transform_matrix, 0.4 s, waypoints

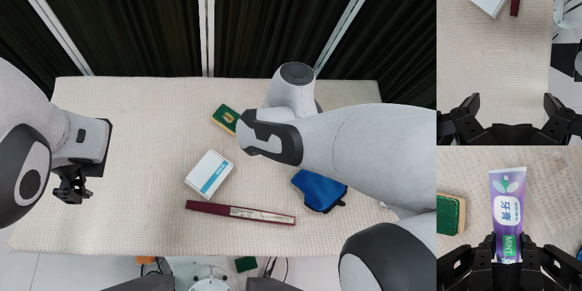R 526 -153 74, 1 1 -100, -41 -91 -1, 29. L 328 256 306, -1 1 -100, -100 0 1, 85. Camera 180 2 848, 37 -1 -93, 3 -100 2
right matrix: 0.912 -0.409 0.013 0.526 -0.410 -0.912 0.008 -0.153 0.009 -0.013 -1.000 0.074; gripper: 0.029
left matrix: 0.002 -1.000 -0.009 0.328 -1.000 -0.002 0.013 0.256 -0.014 0.009 -1.000 0.306; gripper: 0.085

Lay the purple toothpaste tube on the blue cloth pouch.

right matrix: 0.913 -0.408 0.001 0.518 -0.408 -0.913 0.000 -0.157 0.001 0.000 -1.000 0.084; gripper: 0.000
